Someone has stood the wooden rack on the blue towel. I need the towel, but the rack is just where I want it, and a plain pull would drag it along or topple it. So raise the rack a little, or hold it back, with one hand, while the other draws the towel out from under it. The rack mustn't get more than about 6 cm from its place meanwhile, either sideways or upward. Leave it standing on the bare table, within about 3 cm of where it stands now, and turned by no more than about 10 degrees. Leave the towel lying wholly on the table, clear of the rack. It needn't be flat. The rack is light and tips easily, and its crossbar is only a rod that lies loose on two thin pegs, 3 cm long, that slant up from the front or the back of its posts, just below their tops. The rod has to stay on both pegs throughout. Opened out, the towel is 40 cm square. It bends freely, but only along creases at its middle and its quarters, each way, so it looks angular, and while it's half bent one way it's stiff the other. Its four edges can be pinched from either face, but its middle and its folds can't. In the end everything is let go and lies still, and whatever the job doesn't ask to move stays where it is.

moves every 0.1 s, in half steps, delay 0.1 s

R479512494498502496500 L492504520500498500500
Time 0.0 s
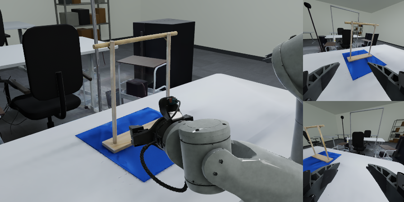C522 R626576556411524539541504591079e690594461 L500577402469527591594496533079e594589344

R458524486495504490500 L484508537499496501500
R427540470491504486492 L477512569499496501500e486508506
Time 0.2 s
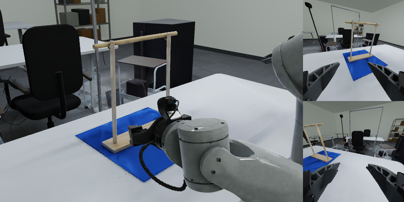C522 R625577556412526540542503591079e690594461 L499578403468527591594496535079e594589344

R408550461489504482492 L469516586499494501500e479514513
R395552451488504481490 L471516599497494503495
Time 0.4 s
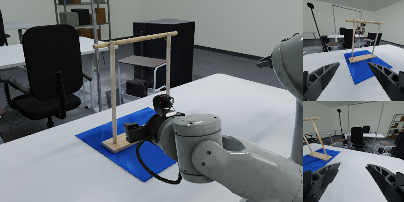C522 R616582553416534541545504589074e688595459 L495580411464528589592497538079e592590345

R393548450489504482494 L470514600499494504495
R393544444489504482491 L471512602500496503495
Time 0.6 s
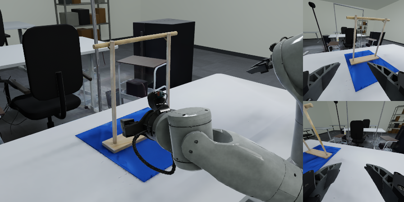C522 R607588549420542542548504587068e685597458 L491582420461529587591499541076e588593348

R393544444489504482494 L468514599499494501500
R395546440489502482492 L468514599500494503500
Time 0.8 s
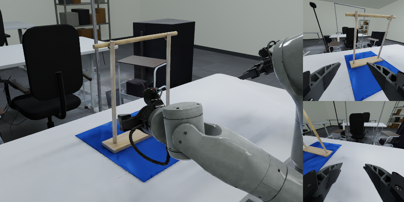C522 R597594544425550543551504586063e682598459 L487584430458529586590500544073e585595352

R432524461491500489494e596434600 L484506561
R435538459488502481500e574432635 L484508561499498501500
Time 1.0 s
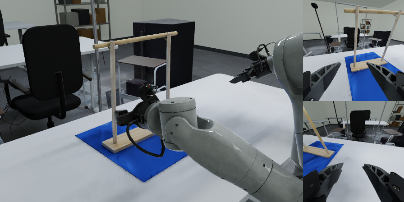C522 R588596540425551542552505585058e683597462 L484585438456529585589501546072e581598356

R418554451488506472494e518446648 L469516578496492502495
R393572433483508468495e456468645 L470516600499494501495
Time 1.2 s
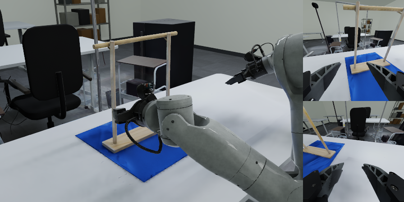C522 R582598538428555542553506584055e688593471 L481586444453530583588502548071e578599359

R384580425485508464492e404492627 L472514589500494503500
R378584422484508461494e362510598 L475512580500496500500
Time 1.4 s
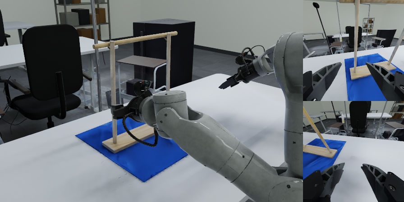C522 R574602534432561541556507583051e685591480 L478588453450530582586504551068e574601365

R373584420486506462491e334522564 L482510563500498500500
R368574421487504466494e320526529 L486506547499498501500
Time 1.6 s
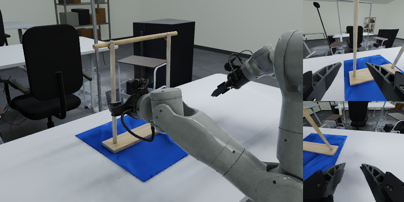C522 R566610528441570540560505580045e674593487 L475589460449530581585504552068e571602369

R383556432489502476493e345514509 L492504526
R406540451491502483500 L499500510
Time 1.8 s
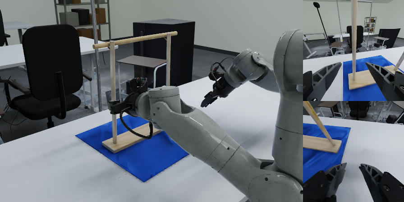C522 R554618521451578538562502578040e658595489 L474590464448530580585505553068e569602372

R438532473495504487500
R454528476494502492500e447484516
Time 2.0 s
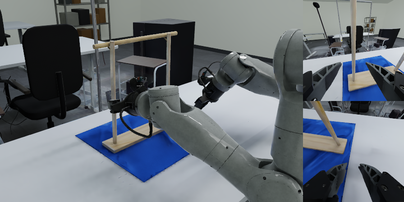C522 R546622517456582536563500577037e648595489 L474590465449530580585505553068e569602373

R477516490e478484523
R495502506
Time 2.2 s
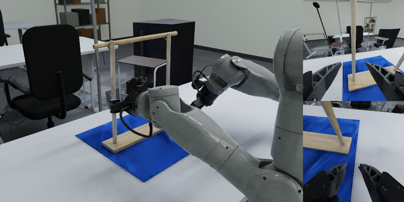C522 R542625514458584534564501577037e643594489 L474590465448530580585505553068e569602373

R500498503
hold
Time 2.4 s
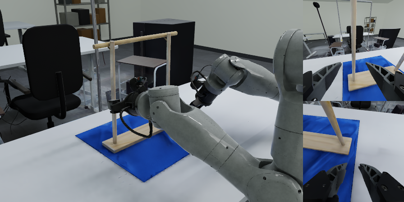C522 R541625514458584534564500577037e643594490 L474590465448530580585505553068e569602373

hold
hold
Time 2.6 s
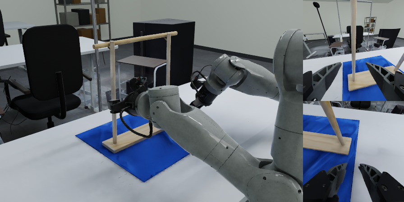C522 R541625515458584534564500577037e643594490 L474590465448530580585505553068e569602373

R497514506 L488506519500496500491
R495530509 L476512535500494500491
R496538507 L469516553501492499486
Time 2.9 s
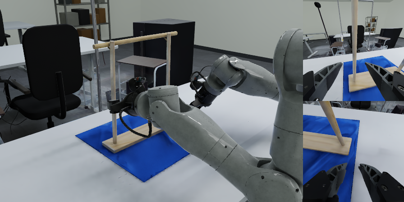C522 R541627515458584535564500577037e643594491 L472591467447530579584505555062e568603375

R495538506e507478537 L463518558500490500490
R496532507e506474541 L467516559500494500488
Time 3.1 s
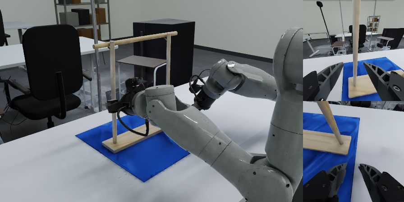C522 R540631515458584534564501577037e644593492 L468593472444531577581505558053e566603380

R498524514 L471514552501494499492
R497516506 L479510538503494500493
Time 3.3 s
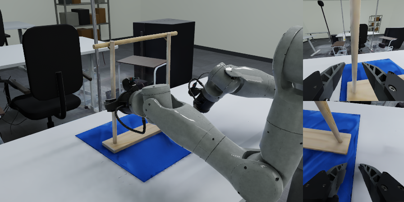C522 R540634516458584534564500577037e644591496 L465595477442531575580505560045e564603385

R499512501 L487506526
R499506501e501488517 L492502512
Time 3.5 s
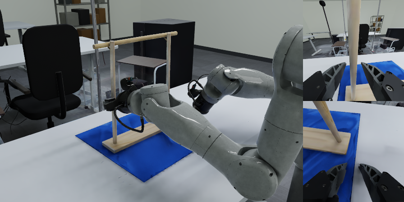C522 R539635517458584535564500577037e644590496 L463596481440530574579504561041e563603388

Re501488517 L496498504
R500500503501500499463 L499498501500500500460
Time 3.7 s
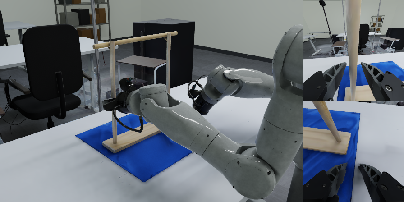C522 R539636517458584535564500577037e644589497 L463596482440530574579504561040e563602389

R500500500500500500463 L500500500500500500460
R500500500500500500477 L500500500500500500475
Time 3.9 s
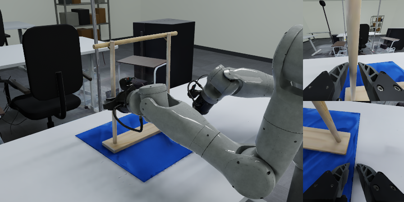C522 R539636517458584535564500577016e644589498 L462596482440530574579504562020e563602389

R501502499500500500491 L500500500500500500486
R500500500500500500491 L500500500500500500485
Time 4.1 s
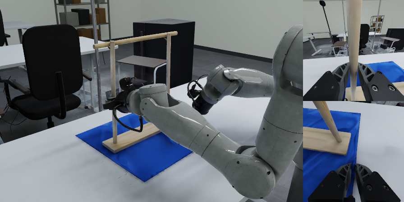C522 R539636517458584535564500577010e644589498 L462596482440530574579504562015e563602389

R500500500500500500491 L500500500500500500485
L500494500
L500488500
R500496500 L500476500
R500492500e501486517 L499466501
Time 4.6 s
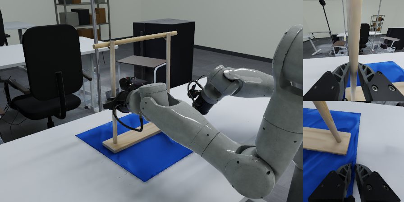C522 R539636517458584535564500577010e644589498 L463596481440531574579504562015e562602390

R500488500e499482521 L499462501
R499484504 L499466501
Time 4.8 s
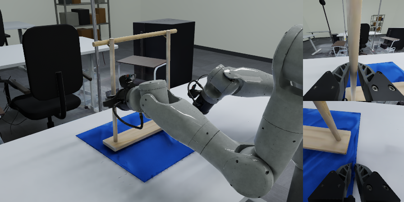C522 R539635516458584534564501577010e644588499 L463594482440532574579504562015e562602390

R497488503 L499476501
R499494501 L499484501
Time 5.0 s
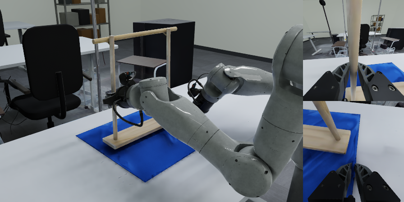C522 R539634517458584535564500577010e644587501 L463592482440531574579504562015e561602390

L499490501
L499490501
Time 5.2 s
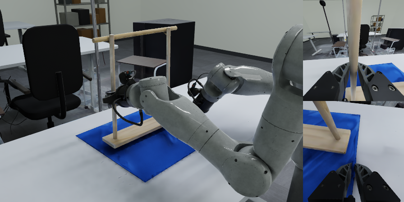C522 R539634517458584535564500577010e644587501 L462591482440531574579504562015e561602390

L499490501
L499490501
L500492500
L500494500
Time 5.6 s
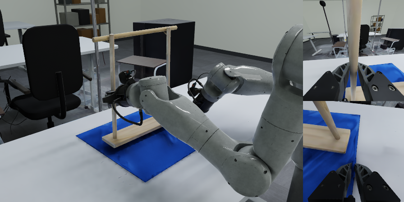C522 R539634517458584535564500577010e644587501 L462591482440531574579504562015e561602390

L500496500
hold
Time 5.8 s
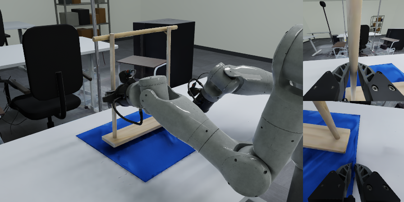C522 R539634517458584535564500577010e644587501 L462590482440531574579504562015e561602390

hold
R512500511
R525500523
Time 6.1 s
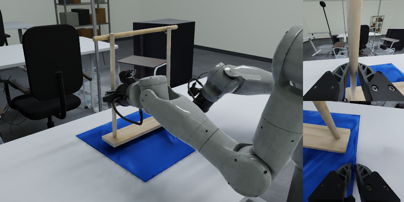C522 R540633517458584535564500577010e645586501 L462590482440531574579504562015e561602390

R545502542
R558502552
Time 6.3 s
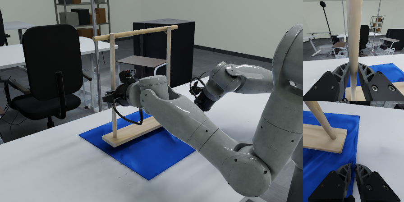C522 R542633520458584535564500577010e648586502 L462590482440531574579504562015e561602390

R578500569
R586500577e585456535
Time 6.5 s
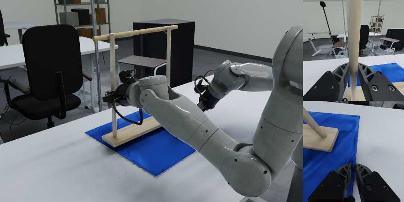C522 R547633524458584535564500577010e652584504 L462590482440530574579504562015e561602390

R592502586e588448532
R594500587
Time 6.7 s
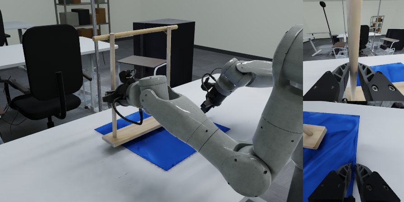C522 R557633533457584534563501577010e663579508 L462590482440530574579504562015e561602390

R594500587
R595502586
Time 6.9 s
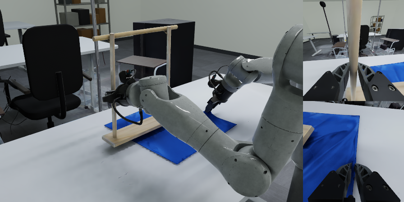C522 R566632542457584534563501577010e671574510 L462590482440530574579504562015e561602390

R595504586
R597504587
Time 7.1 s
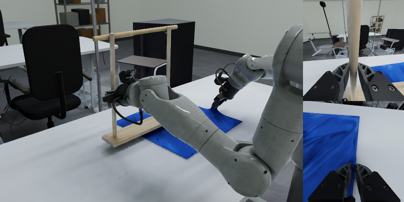C522 R575632550457584534563501578010e678568512 L462590482440530574579504562015e561602390

R597504587
R597504587
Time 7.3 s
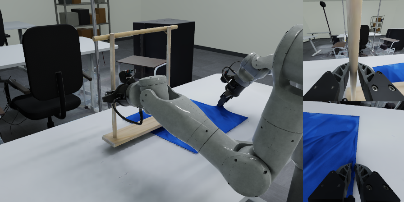C522 R584632558457584534563501578009e684563512 L462590482440530574579504562015e561602390

R597504587
R595504586
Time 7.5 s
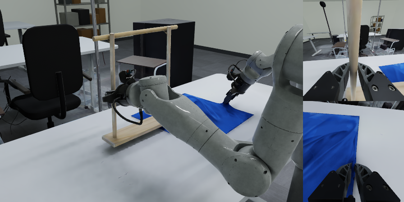C522 R593633567457584534563501578009e689558512 L462590482440530574579504562015e561602390

R595506586
R595506586
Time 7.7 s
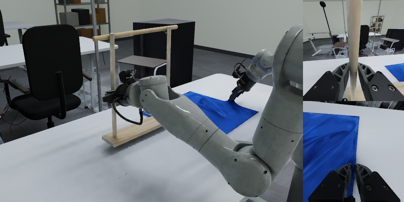C522 R602633575457584534563501578009e691554512 L462590482440530574579504562015e561602390

R583504575
R572504564
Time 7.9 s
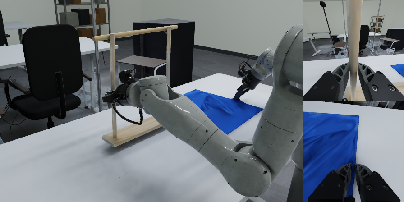C522 R610633583457584534563501578009e692552512 L462590482440530574579504562015e561602390

R550506543
R537504531
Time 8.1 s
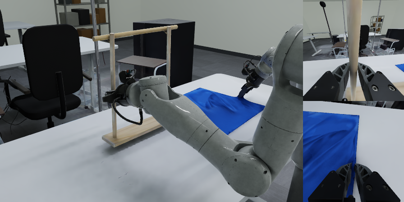C522 R616634589458584534563500577009e693551512 L462590482440530574579504562015e561602390

R518502516
R507502507
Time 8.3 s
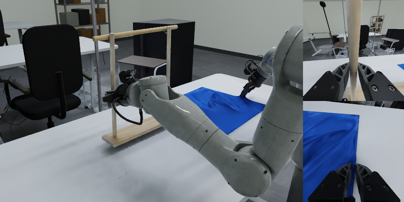C522 R619634591458584535564500577009e693551512 L462590482440530574579504562015e561602390

hold
hold
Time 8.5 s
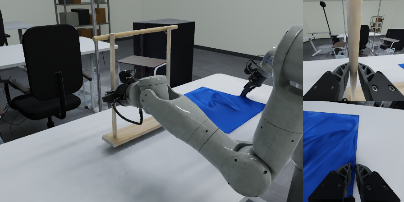C522 R620634592458584535564500577009e693551512 L462590482440530574579504562015e561602390

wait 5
R500502500500500500514 L500508500
R500500500500500500506 L500518500
R500500500500500500513 L500530500
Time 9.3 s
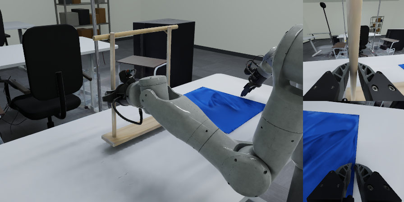C522 R620634592458584535564500577015e692551512 L462590482440530574579505561015e561602390

R500500500500500500507 L503534500
R500500500500500500515 L503530500
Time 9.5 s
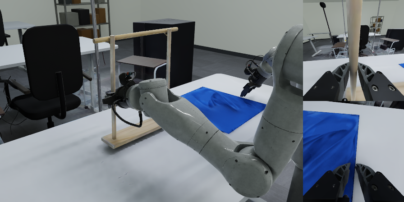C522 R620634592458584535564500577021e692551512 L462592482440530575579505561015e561602390

R500500500500500500511 L501526499
R500500500500500500506 L501522499
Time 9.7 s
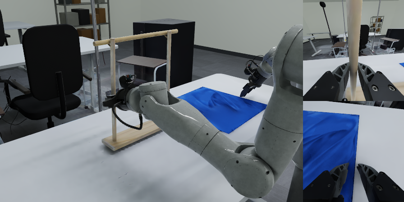C522 R620634592458584535564500577031e692551512 L462594482440530575579504561015e562602390

L501518499
L501514499
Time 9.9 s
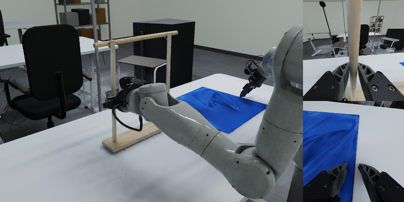C522 R620634592458584535564500577034e692551512 L462596482440530575579504561015e562602389

L501510499
L500508500
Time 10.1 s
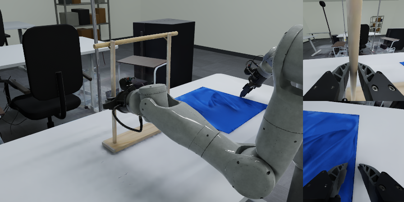C522 R620634592458584535564500577034e692551512 L462596482440530575579504561015e563602389

L500508500
L500506500
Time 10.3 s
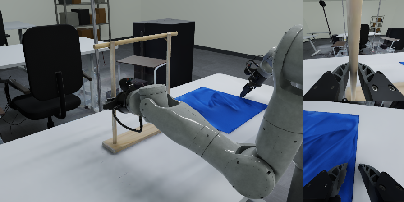C522 R620634592458584535564500577034e692551512 L462597482440530574579504561015e563602389

hold
hold
